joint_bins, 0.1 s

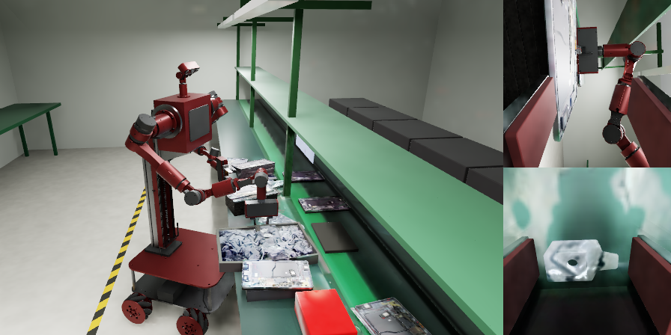R joints 145 -87 -111 -57 19 109 -101, 533 -238 13, 0 0 -100, 89 46 0, 53. L joints -36 -88 132 -132 -80 10 25, 228 95 127, 76 -65 0, -3 -4 100, 41. Camera 1030 -1740 911, -32 88 -34, 94 34 0

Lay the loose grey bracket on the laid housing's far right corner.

128 128 128 129 128 127 128 146 128 128 128 128 128 128 128 114
